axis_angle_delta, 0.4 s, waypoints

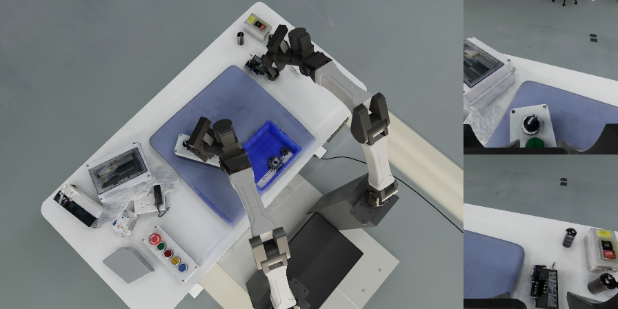R 616 -347 111, 82 19 -54, 24 -97 1, 74. L 571 57 147, 82 25 -52, 30 -95 2, 49. Camera 268 211 1292, 16 -17 -97, -73 -68 0

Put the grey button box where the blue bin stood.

right position: 0.4 0.7 -3.9; rotation: 0.03 0.80 0.59 3.9; gripper: 7.4
left position: 0.1 0.4 0.4; rotation: 0.81 -0.55 0.18 1.2; gripper: 5.0
